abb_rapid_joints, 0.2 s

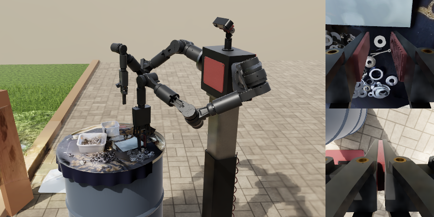R joints -73 53 121 -111 58 136 26, 445 -436 98, 2 0 -100, 0 -100 0, 0. L joints 18 96 -55 -60 -46 107 10, 476 85 26, 0 -1 -100, -97 -23 0, 26. Camera 937 1676 838, -32 -88 -34, -94 34 0
T_ROB_R: MoveAbsJ [-72.8,52.8,121.1,-110.8,57.6,136.0,26.1], vmax, fine, tool0;
T_ROB_R: g_MoveTo 0.0;
T_ROB_L: MoveAbsJ [17.9,95.8,-54.6,-59.6,-45.8,106.6,9.7], vmax, fine, tool0;
T_ROB_L: g_MoveTo 26.5;

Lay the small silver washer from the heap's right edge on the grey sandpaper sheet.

T_ROB_R: MoveAbsJ [-73.3,51.0,120.0,-110.6,60.0,134.6,28.1], vmax, fine, tool0;
T_ROB_L: MoveAbsJ [17.8,95.2,-54.1,-59.9,-46.6,106.4,9.2], vmax, fine, tool0;
